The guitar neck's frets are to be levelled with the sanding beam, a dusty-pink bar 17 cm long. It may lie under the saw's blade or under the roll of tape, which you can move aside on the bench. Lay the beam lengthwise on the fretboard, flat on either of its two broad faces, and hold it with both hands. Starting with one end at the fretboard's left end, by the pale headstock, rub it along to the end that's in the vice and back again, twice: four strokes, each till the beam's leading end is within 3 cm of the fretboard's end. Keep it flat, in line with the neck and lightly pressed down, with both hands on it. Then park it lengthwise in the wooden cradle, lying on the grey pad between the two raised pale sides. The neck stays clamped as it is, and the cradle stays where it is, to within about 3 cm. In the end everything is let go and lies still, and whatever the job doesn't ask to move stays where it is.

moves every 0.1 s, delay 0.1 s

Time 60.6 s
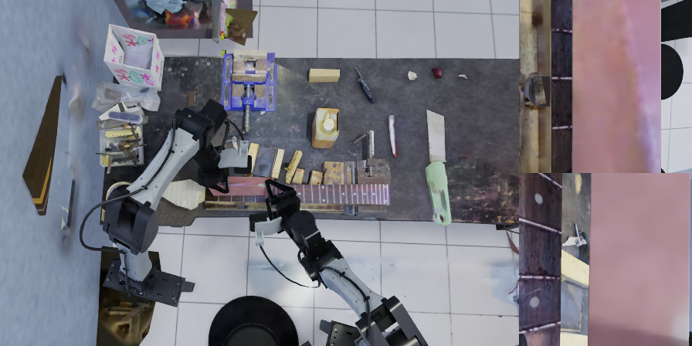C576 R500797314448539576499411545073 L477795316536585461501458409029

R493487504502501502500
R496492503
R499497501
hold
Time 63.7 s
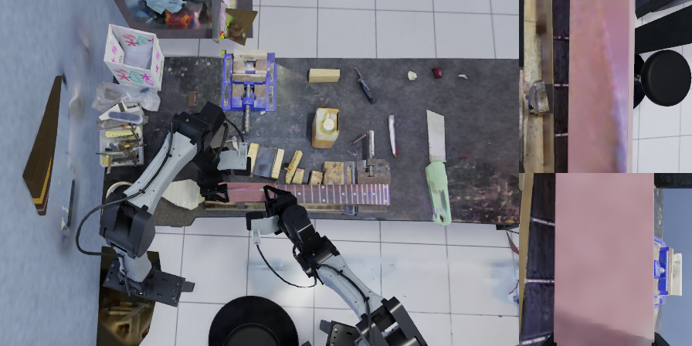C576 R499800313451553569496419559040 L477795315540585466499463407083

R493482504473501508490 L487504496512496491500
R490486506470501508490 L488508495512497491500
R488492506467500508490 L490511495512497492500
R488496505467500508490 L493512495511498494500
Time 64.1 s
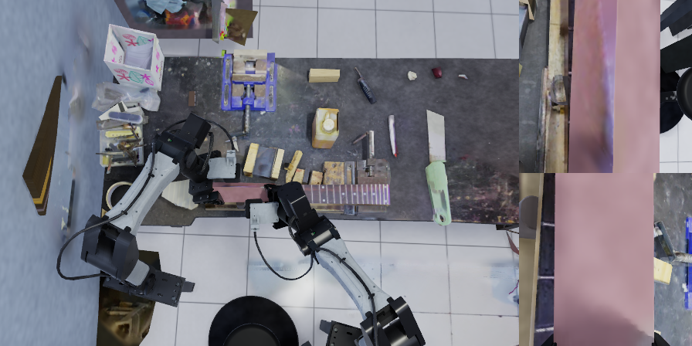C576 R499799313454574548498444583040 L474797315550585482499480402083

R487496505468500509490 L495513495511499497500
R487495505471500509490 L496513496509499499500
R487496504473500508490 L496513497509499501500
R489495503477499508490 L495511498507499502500
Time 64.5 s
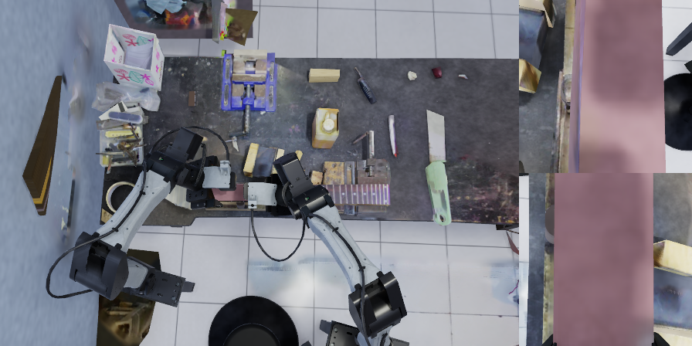C576 R498801314454587519501479598040 L473800315555583495499494400083

R490494503481499508490 L496509498506498503500
R491493503489499508490 L497507498503499503500
R492492502495499507490 L497506497501499503500
R494491499497499506490 L498505498
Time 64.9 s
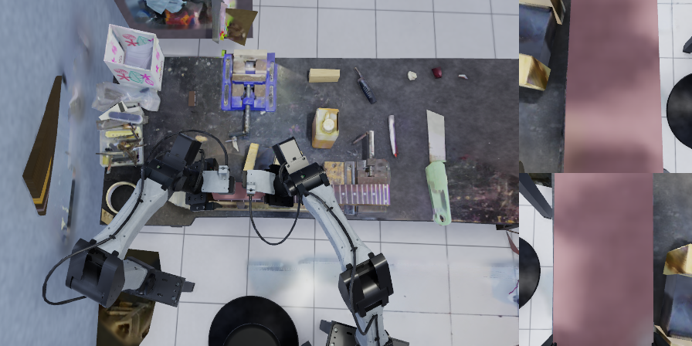C576 R497802315452588504501497600040 L472802315555584500499501400083

R495492499497500505490 L498505498
R496493499497500505490 L498504498
R496494499498500504490 L498504498
R497495500498500504490 L499503499
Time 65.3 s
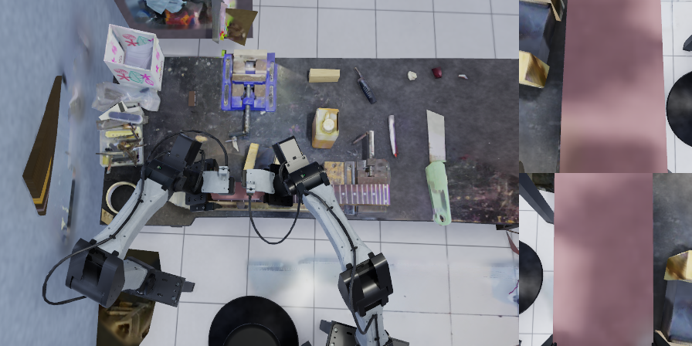C576 R496800315451587503501498600040 L472802315554584500499501400083

R498497500 L499502500
hold
hold
hold
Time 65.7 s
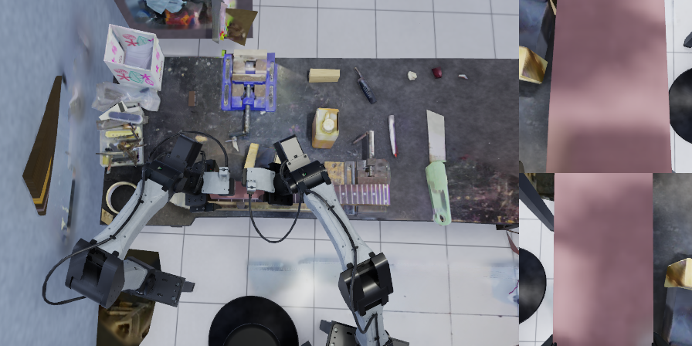C576 R496799315448585502502499600040 L472803314553585500499501400083

hold
hold
R501503500 L501502500500500500486
R501506500 L501504500500500500487
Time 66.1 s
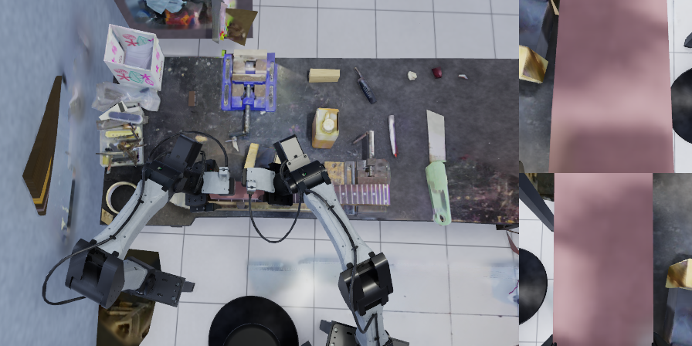C576 R496799315448585501502499600040 L472803315553585501499501400080

R501507500 L501504499500500500493
R501510499 L500505499
R502513498 L500505500
R503514496 L500504500
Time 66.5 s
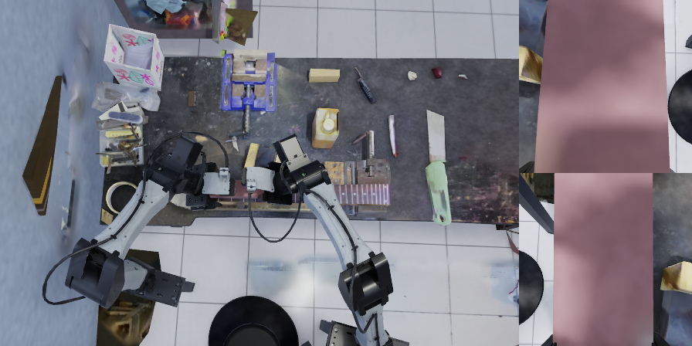C576 R495799316447585503502498600040 L472804315553585501499501400070

R503517494498500498490 L500502500
R503518495
R504516494
R504516494498500498490
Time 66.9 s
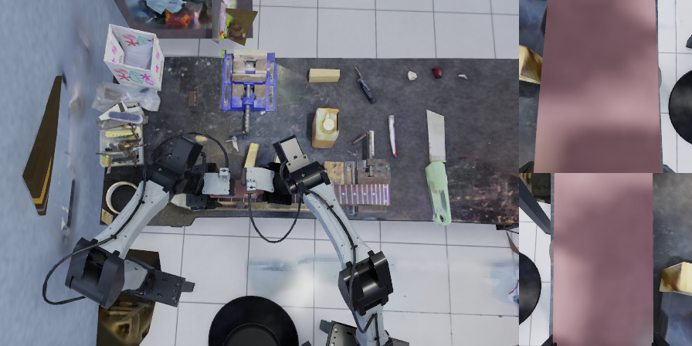C576 R495801316447585503502497600040 L472805315553585501499502400070

R504517495
R504515495
R504513494
R504512495
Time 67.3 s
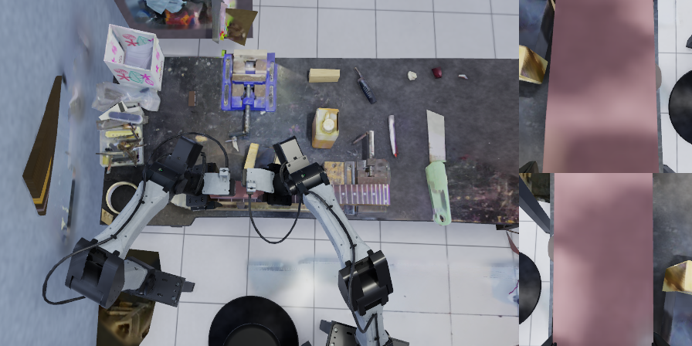C576 R495803316447585503502497600040 L472805315553585501499502400070

R504511495
R504511495
R504511495
R500500500500500500490 L500500500
hold
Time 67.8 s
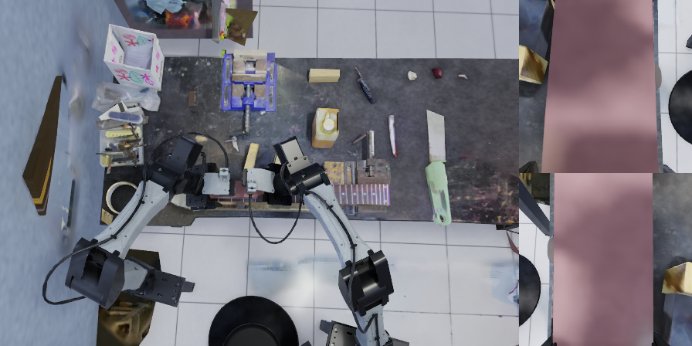C576 R495803316446584503502497600040 L472805315553585501499502400070

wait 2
R502501498499500498490
R504503496498499495490
R504503497498499496490 L500502500500499500460
R502503501500499497490 L500503500500500500460
R501503503 L500503500500500500460
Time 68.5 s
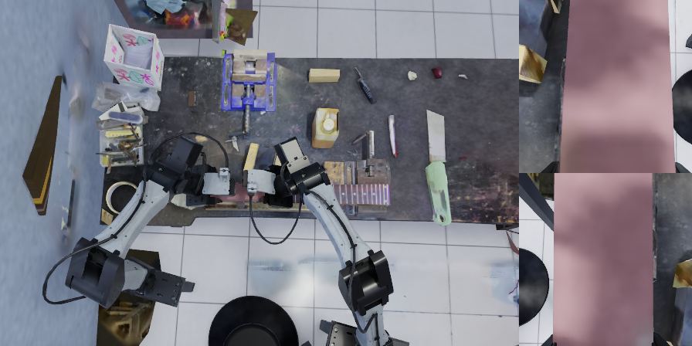C576 R496803315448585500502500600040 L472805315553585501500501400047

R501503503 L500503501500500500460
R501503503 L500503500500500500460
R501503503 L500503501500500500460
R516509502 L515506500
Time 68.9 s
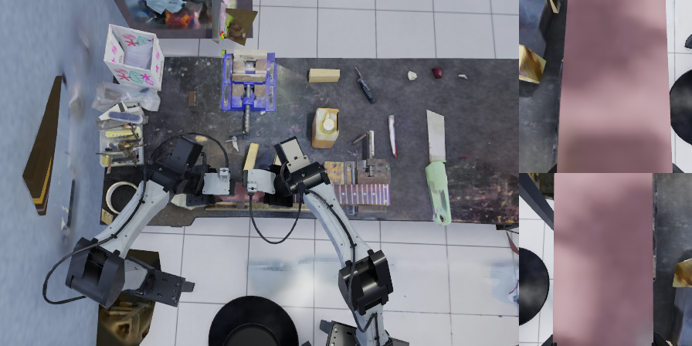C576 R496803315448585500501501600040 L472805314553585501500501400044

R531510502 L530507500
R542510499 L541506498
R537507497 L537503496
R546508495 L544504496
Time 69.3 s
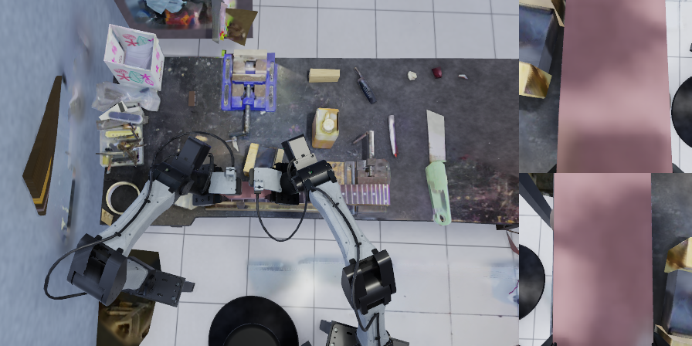C576 R502803317448585502501499600040 L478806316554584503501503400044

R541507493 L540501494
R547508492498500497490 L545503494
R536507493499500497490 L534503494
R535507493499500497490 L534504494
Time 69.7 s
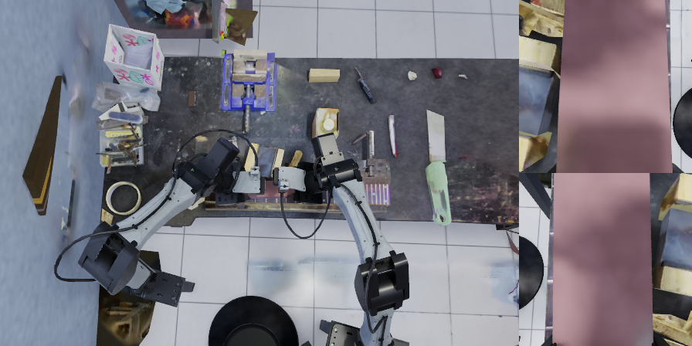C576 R515803317447585502500498600040 L491805316553585503501503400044

R539509492499501497490 L538506494
R548509492499501496490 L547505494
R537508492498501496490 L535504494
R541506493499501496490 L546501493
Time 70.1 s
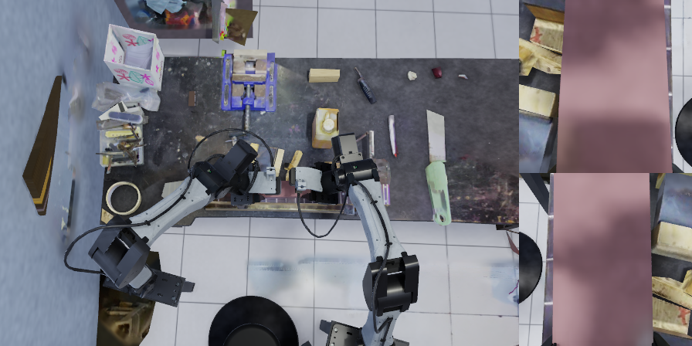C576 R524803317445584502500498600040 L500805316554584503501503400044

R552505494499501496490 L552500496
R550504493499500496490 L549500495
R535505494500499496490 L535502496
R534507496501499496490 L534504497
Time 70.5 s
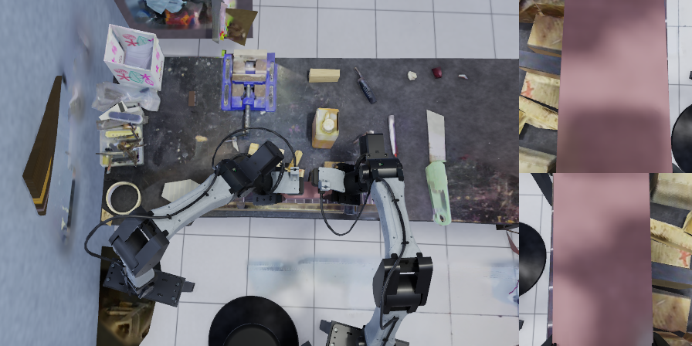C576 R539803316445584501502499600040 L515805315553585501500502400044

R538508496500499496490 L537502498
R546509496500499496490 L545503497
R534510497500498496490 L534505497
R533510498500498496490 L534507498
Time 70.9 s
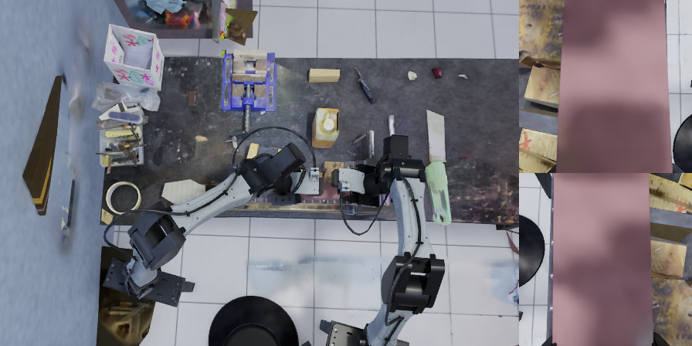C576 R550803316445583503503498600040 L526805315553585502499503400044

R538510498499498495490 L538508498
R546509498499498495490 L546508497
R534510497499497495490 L534509497
R536511497499498495490 L541506494
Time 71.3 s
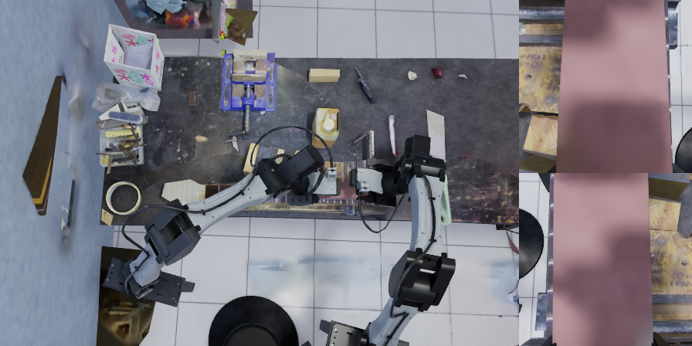C576 R560802316444583503503499600040 L536805315554584502499502400044

R549510497500498495490 L550506498
R549512497499497495490 L549508497
R534510498499496495490 L534509497
R504512497499496495490 L505512497
